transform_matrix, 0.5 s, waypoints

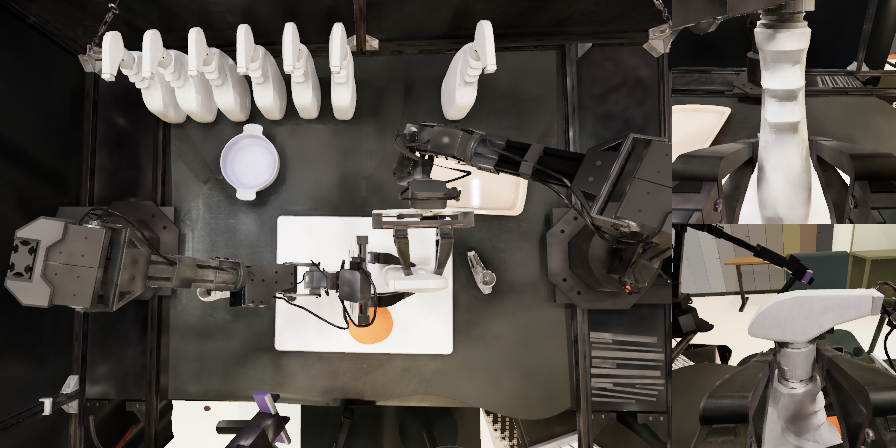R -40 -106 219, -100 -3 3, -3 100 -1, 30. L -44 -97 114, 1 -98 -21, -100 -1 1, 37. Camera 2 -16 856, 7 7 -100, 1 -100 -7
right matrix: 0.028 -0.027 -0.999 -0.040 0.008 1.000 -0.027 -0.106 1.000 -0.007 0.028 0.219; gripper: 0.030
left matrix: 0.008 -1.000 0.012 -0.044 -0.210 -0.013 -0.978 -0.097 0.978 0.005 -0.210 0.114; gripper: 0.037

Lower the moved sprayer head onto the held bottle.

right matrix: 0.023 -0.020 -1.000 -0.038 0.026 0.999 -0.020 -0.107 0.999 -0.025 0.023 0.211; gripper: 0.000
left matrix: 0.010 -1.000 0.014 -0.044 -0.205 -0.016 -0.979 -0.099 0.979 0.007 -0.205 0.117; gripper: 0.000
